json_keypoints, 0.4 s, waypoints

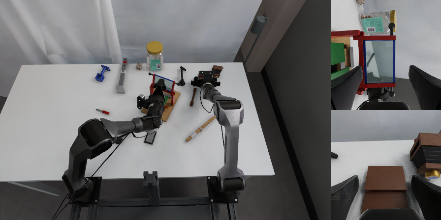R 615 -279 16, 87 -3 -50, -4 -100 -1, 83. L 431 -26 170, 96 -17 -23, 21 -10 97, 79. Camera -142 -38 951, 50 -1 -87, -1 -100 1
{"right": {"points": [511.4, -276.0, 76.2, 617.4, -227.7, 17.0, 613.3, -331.0, 15.7]}, "left": {"points": [315.5, -6.6, 197.7, 441.2, -31.4, 218.5, 420.2, -21.5, 122.5]}}

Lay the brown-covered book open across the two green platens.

{"right": {"points": [510.6, -274.3, 76.8, 617.2, -226.8, 17.5, 612.2, -331.1, 16.9]}, "left": {"points": [315.3, -5.3, 201.6, 441.3, -28.7, 220.7, 419.4, -19.2, 125.8]}}
